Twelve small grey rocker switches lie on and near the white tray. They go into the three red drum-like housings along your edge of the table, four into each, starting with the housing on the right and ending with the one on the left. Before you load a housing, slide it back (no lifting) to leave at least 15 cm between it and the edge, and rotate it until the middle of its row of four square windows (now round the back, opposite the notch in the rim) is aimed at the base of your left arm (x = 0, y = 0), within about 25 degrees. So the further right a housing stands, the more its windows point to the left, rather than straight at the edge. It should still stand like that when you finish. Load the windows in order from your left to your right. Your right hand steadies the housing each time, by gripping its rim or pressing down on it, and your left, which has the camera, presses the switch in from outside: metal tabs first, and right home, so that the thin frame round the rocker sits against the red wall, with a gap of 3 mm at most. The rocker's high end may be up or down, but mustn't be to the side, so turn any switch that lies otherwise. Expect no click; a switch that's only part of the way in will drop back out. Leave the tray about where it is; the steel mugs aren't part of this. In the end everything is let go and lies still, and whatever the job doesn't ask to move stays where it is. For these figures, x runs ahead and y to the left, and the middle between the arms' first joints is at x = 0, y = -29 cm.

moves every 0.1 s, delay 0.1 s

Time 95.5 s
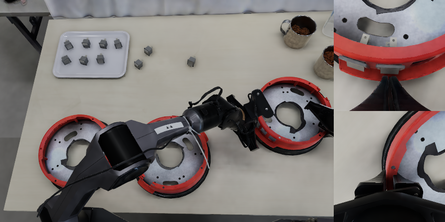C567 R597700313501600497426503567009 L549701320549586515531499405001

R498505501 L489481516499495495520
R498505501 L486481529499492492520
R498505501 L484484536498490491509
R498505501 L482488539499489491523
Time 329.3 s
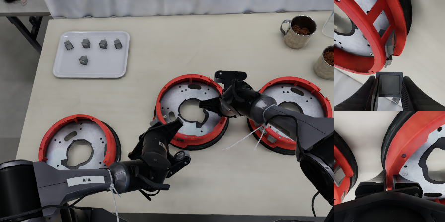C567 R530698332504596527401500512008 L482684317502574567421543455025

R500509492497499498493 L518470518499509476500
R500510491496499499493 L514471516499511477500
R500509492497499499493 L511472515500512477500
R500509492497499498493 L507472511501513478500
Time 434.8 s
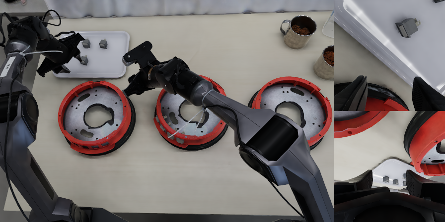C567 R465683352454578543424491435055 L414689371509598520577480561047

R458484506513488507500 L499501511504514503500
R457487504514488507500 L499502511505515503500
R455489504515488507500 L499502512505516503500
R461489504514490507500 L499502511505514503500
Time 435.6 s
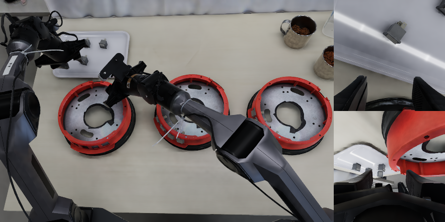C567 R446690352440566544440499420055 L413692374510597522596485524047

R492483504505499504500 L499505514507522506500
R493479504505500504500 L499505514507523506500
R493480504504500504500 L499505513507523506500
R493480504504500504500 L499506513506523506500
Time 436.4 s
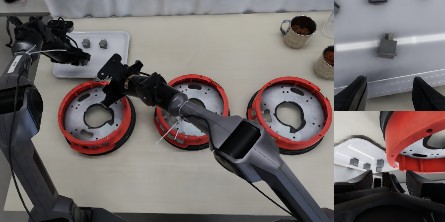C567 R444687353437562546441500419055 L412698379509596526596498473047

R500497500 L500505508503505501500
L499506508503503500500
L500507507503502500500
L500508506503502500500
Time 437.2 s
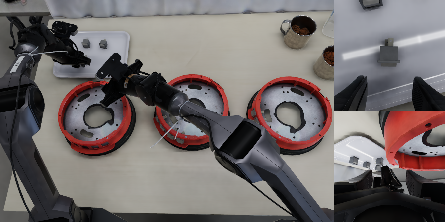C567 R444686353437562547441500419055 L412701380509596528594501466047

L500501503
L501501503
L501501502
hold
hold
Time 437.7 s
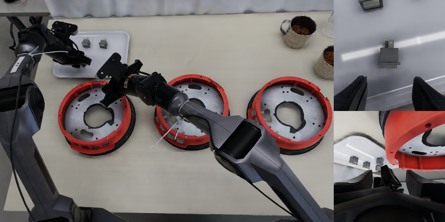C567 R444686353437562547441500419055 L412701381510595529594500467047

hold
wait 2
R498508501 L501505503497500500500
R496517503 L503511505494500500500
R494525504 L503516505494500500493
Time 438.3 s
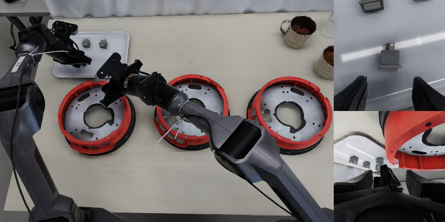C567 R443686353436561547441500419055 L412703383510596528594499467047

R494533505 L502518502496500501493
R496528504 L502512501
R496524503 L502508502
R496519504 L503505502
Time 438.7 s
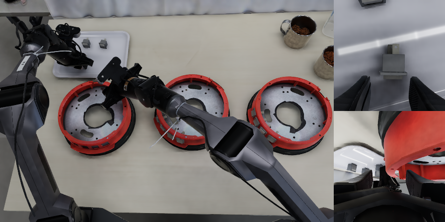C567 R442694354437563546441500419055 L411708382511597523595497468040

R496516504 L503504502
R497515502501500500485 L503502502
R498514502501500500485 L503501501
R498511501501500500460 L503501500
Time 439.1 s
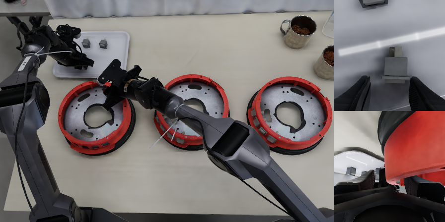C567 R442697355437562546441500419042 L411709383510597524595498468040

R498508501500500500460 L503500500
R498507501500500500473 L503499500
R499507501500500500488 L503499500
R500506501500501500488
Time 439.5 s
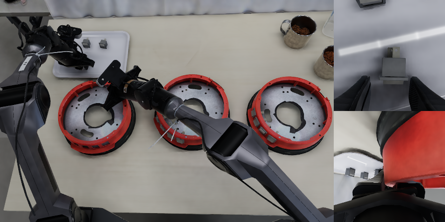C567 R441697355437562546441500419012 L412710383510597524594498467040

R500506501500501500488
R500506501
R500506501
R500508501
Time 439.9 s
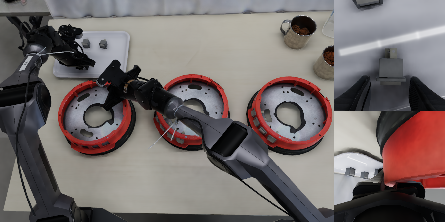C567 R441697355437562546441500419012 L412710383510597524594499467040

R500510501
R500511500
R500514500
R500516500
R500518500
R500517500
R500517501
R500517501
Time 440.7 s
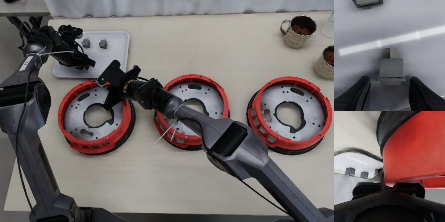C567 R441697355437562546441500419012 L412710383510597524594499467040

R501517500
R501517500
R501518500
R501518500
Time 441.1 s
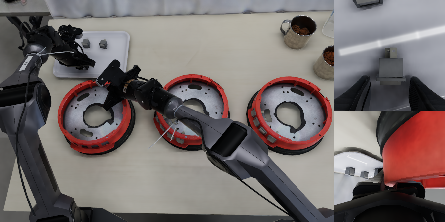C567 R441697355436562546441500419012 L412710383510597524594499467040

R501518500
R501518500
R501517500
R501518500
R501518500
R501518500
R501518500 L500500500500500500494
R501518500 L499500500500500500494
R501517500 L499500500500500500488
R501518500 L500500500500500500488
R501518500 L500500500500500500488
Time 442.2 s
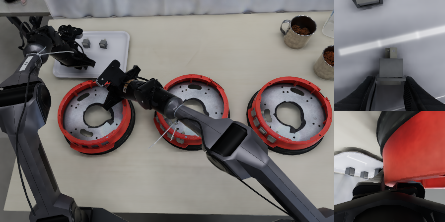C567 R441697355436562546441500419012 L412710383510597524594499467025

R501518500 L500500500500500500488
R501518500 L500500500500500500488
R501517500 L499500500500500500494
R501517500 L500500500500500500494
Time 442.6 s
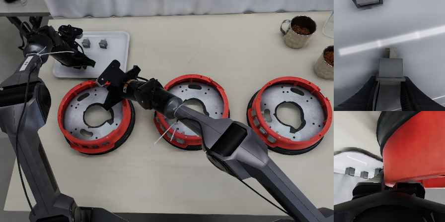C567 R441697355436562546441500419012 L412710383510597524594499467023

R501518500 L500495500500500500494
R501518500 L500491500500500500504
R501517500 L497480497
R501517500 L495470494
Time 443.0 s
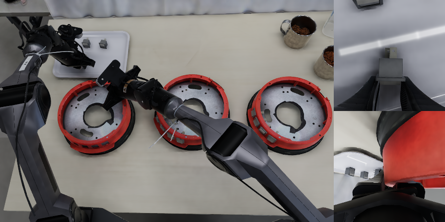C567 R441697355436562546441500419012 L412708382510597524594499467023

R501518500 L485464480499502500500
R501518500 L476463468498504501500
R501518500 L472471460498504501500
R501518500 L475480458498504500500
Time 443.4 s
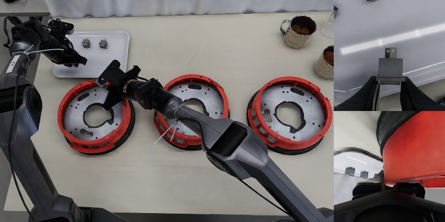C567 R441697355436562546441500419012 L407695375509597523594499465023

R501518500 L481486461498504500500
R501518500 L485489462498505499500
R501518500 L487489462498505499500
R501518500 L488489461499505499500
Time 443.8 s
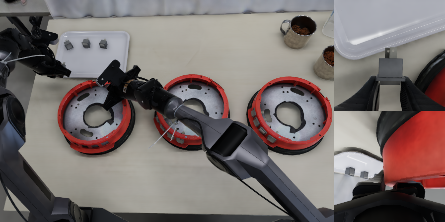C567 R441697355436562546441500419012 L401690361510597520592499460023

R501517500 L490491459499504499500
R501517500 L492492458499504499500
R501518500 L493493460499504499500
R501518500 L495494460500504499500
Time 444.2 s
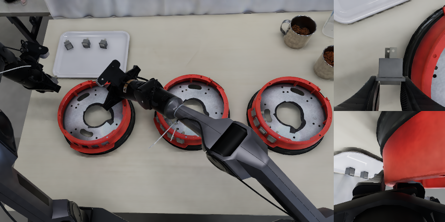C567 R441697355436562546441500419012 L398687347511598518590498457023

R501517500 L497495459500504498500
R501517500 L499496459500504498500
R501518500 L501497460500504499500
R501518500 L503499459500504499500
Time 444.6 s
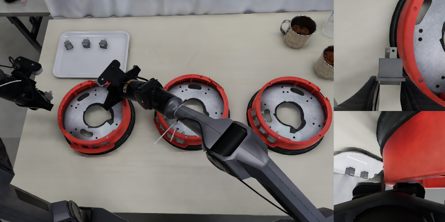C567 R441697355436562546441500419012 L398685333513598517588496453023

R501518500 L503500460500504499500
R501518500 L505502460501504498500
R501518500 L508503460501503498500
R501517500 L509504461501503498500
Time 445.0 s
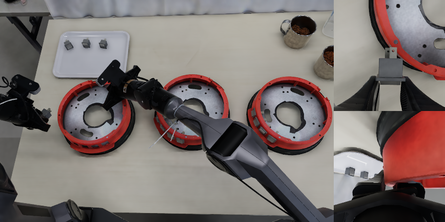C567 R441697355436562546441500419012 L400685318515597517586496450023

R501518500 L511506461501503498500
R501517500 L513508462501504498500
R501517500 L514509463501504499500
R501518500 L516514466501504499500
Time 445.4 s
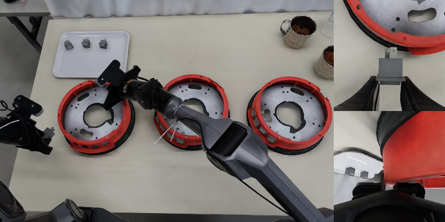C567 R441697355436562546441500419012 L404686305517597517584495446023

R501517500 L515517471501503498500
R501517500 L513517477501502498500
R501518500 L511514482501502498500
R501518500 L507509489
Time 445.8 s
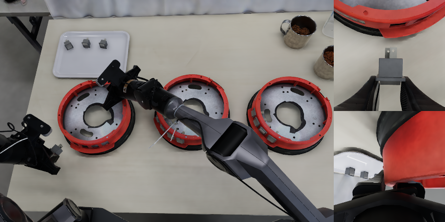C567 R441697355436562546441500419012 L409691296518597517583494444023

R501517500 L505510497
R501517500 L504511503
R501517500 L504512505
R501518500 L504513504
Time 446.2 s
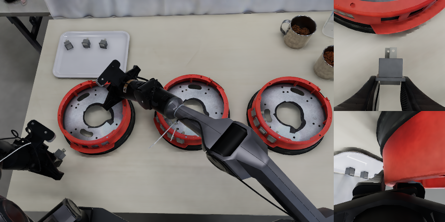C567 R441697355436562546441500419012 L409694295517597519583496444023

R501517500 L505513503
R501517500 L505512502
R501517500 L505509501
R501517500 L506506503
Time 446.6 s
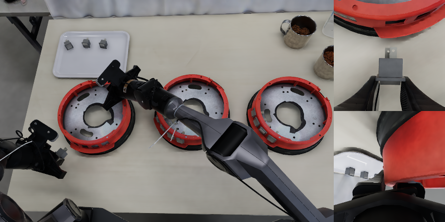C567 R441697355436562546441500419012 L409696296516597519583497444023

R501518500 L507505504
R501518500 L506504503
R501517500 L504504502
R501517500 L503503501
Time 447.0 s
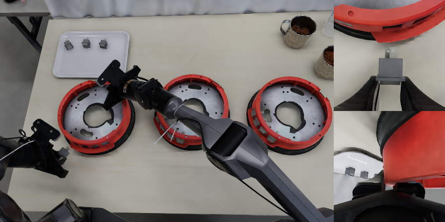C567 R441697355436562546441500419012 L410697297517597519582497443023

R501517500 L503503501
R501517500 L503503501
R501518500 L503503501
R501517500 L502502501
R501517500
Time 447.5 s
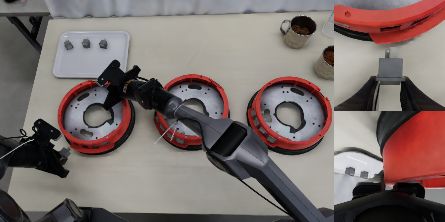C567 R441697355436562546441500419012 L411698297518597518582495443023

R501517500
R501518500
R501518500
R501518500
R501517500
R501517500 L504500499501497501500
R501518500 L508501499501495502500
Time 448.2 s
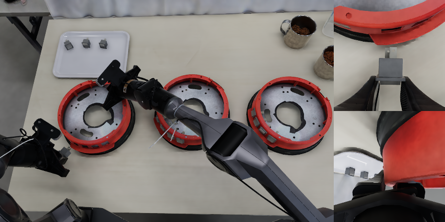C567 R441697355436562546441500419012 L411698298518597518583495444023

R501517500 L511502498501492503500
R501517500 L512502497501491503500
R501518500 L512502497501491504500
R501518500 L511501496501492504500
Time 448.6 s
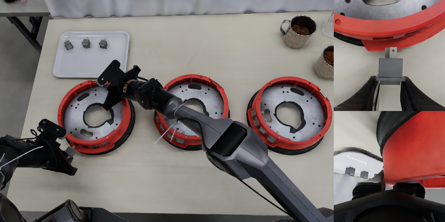C567 R441697355436562546441500419012 L416698298515597520587497452023

R501517500 L510501496502492504500
R501517500 L508501496502493504500
R501517500 L506501497502494503500
R501518500 L505501497501495503500
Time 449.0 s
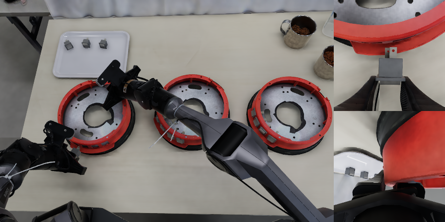C567 R441697355436562546441500419012 L419699297510597522591500459023

R501517500 L506501498501495503500
R501518500 L506501498501495503500
R501518500 L503500498502496503500
R501517500 L500500498502498502500
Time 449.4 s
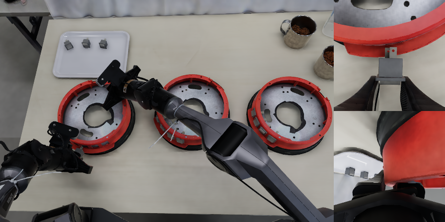C567 R441697355436562546441500419012 L422699297507597522594502465023

R501517500 L498500498
R501518500 L498500499
R501517500 L498499499
R501517500 L498499499
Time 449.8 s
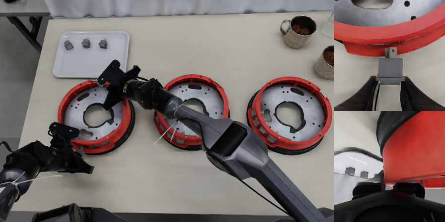C567 R441697355436562546441500419012 L422699297506597523594502465023

R501518500 L498500499
R501518500
R501517500
R501517500
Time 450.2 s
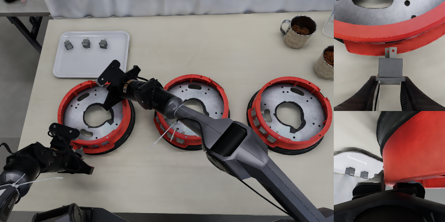C567 R441697355436562546441500419012 L421699296506597524594503465023

R501518500
R501518500
R501517500
R501517500 L499500501498500499500
R501517500 L498501502497500499500
R501517500 L499501503
R501517500 L501501503
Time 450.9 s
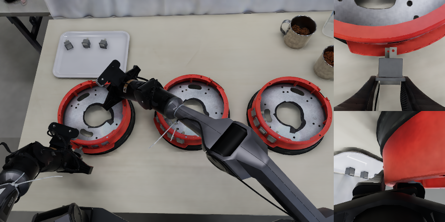C567 R441697355436562546441500419012 L421699297505597523593503465023

R501518500 L502501503
R501518500 L502500503
R501517500 L502500504
R501517500 L503501504
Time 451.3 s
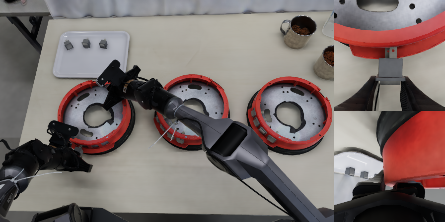C567 R441697355436562546441500419012 L420699298505597523593503465023

R501518500 L504502504
R501518500 L504503505
R501517500 L503502505
R501518500 L502501505
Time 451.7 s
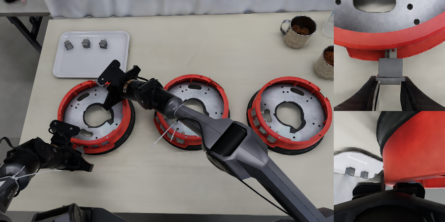C567 R441697355436562546441500419012 L421700298506598521593502464024

R501518500 L502500504
R501518500 L502500504
R501518500 L501500504
R501517500 L501500504
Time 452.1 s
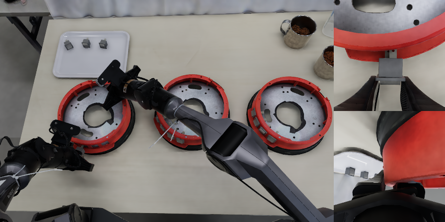C567 R441697355436562546441500419012 L421700298506598521593502464024

R501518500 L501499504
R501518500 L501499504
R501518500 L500499503
R501518499 L500499503
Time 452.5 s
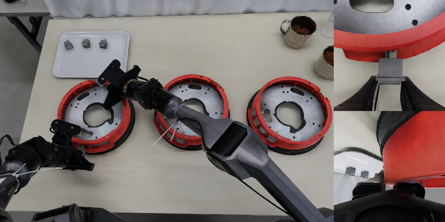C567 R441697356436561547441500419012 L422701298506598520593501465024

R501518499 L500499502
R501518499 L500499502
R501518498
R501518498
R501519498 L499499500
R501519498
R501518498 L498499497
R501518498 L496499494
R501519498 L495500492
R501519498 L497500492
R501518498 L499501491
